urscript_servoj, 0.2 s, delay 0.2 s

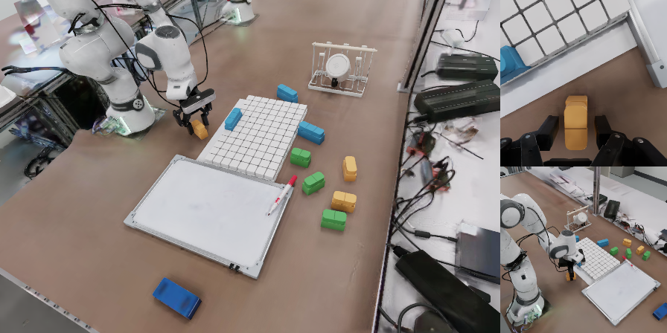R joints -11 -14 18 -173 12 160 23, 302 16 35, 0 0 -100, -45 -89 0, 47. Camera 879 -602 722, -34 56 -76, 91 41 -11
servoj([-0.1995, -0.2411, 0.3155, -3.0257, 0.2020, 2.7886, 0.4068])
rq_move(65)

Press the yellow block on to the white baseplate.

servoj([-0.2009, -0.2477, 0.3177, -3.0308, 0.1943, 2.7943, 0.4141])
rq_move(225)
